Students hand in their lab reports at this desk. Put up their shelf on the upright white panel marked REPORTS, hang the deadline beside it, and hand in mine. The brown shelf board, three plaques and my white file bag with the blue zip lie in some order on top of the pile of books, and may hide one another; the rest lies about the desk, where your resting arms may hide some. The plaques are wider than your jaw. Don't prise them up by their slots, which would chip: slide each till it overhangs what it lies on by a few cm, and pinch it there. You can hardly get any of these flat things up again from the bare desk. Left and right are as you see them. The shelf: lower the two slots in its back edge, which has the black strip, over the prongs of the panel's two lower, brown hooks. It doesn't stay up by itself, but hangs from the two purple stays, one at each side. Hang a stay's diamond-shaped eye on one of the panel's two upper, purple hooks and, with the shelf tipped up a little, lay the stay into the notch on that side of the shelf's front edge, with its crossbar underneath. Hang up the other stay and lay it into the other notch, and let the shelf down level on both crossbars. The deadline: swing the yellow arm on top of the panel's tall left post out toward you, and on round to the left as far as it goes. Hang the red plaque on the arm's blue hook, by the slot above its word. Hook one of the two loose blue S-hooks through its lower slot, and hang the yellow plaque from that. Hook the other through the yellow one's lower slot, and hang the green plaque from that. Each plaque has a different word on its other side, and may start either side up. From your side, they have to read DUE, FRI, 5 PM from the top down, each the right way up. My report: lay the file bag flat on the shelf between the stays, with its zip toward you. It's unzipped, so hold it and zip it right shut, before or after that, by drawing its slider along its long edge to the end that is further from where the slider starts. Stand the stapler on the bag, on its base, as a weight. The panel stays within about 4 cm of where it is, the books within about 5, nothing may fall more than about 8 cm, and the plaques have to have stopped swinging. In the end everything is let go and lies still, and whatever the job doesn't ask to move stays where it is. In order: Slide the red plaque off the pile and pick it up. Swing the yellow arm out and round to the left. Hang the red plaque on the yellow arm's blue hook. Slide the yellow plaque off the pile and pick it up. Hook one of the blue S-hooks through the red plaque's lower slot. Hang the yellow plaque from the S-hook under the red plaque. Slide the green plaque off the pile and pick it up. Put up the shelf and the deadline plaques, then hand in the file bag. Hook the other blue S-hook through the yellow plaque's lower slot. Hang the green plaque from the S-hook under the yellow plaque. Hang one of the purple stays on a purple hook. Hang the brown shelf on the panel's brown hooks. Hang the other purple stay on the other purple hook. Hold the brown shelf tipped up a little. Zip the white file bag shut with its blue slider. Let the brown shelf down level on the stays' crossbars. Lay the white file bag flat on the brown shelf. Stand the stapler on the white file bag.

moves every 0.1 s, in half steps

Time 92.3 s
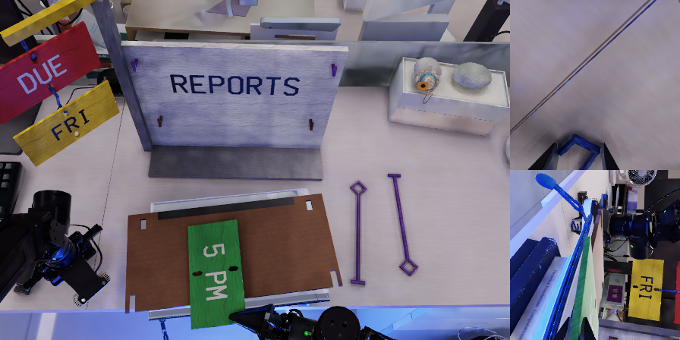C560 R496693287406521527480402505006 L414724318491599509430500428028

R502512496 L498508496498500500491
R502510496 L499510494498498500491
R502510498 L499510494
R502508500 L498508496
R502484498499500506495 L498508496
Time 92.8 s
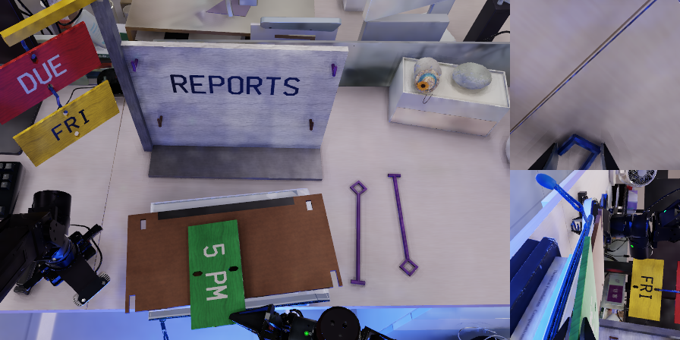C560 R497693287406521527480402506006 L414724318491599509430500428028

R500462498502500514495 L498508496
R500442498506500523495 L498486496
R496422502509500529495 L499464494
R494402503514500536495 L498450496
R492386503518500540495 L500442502
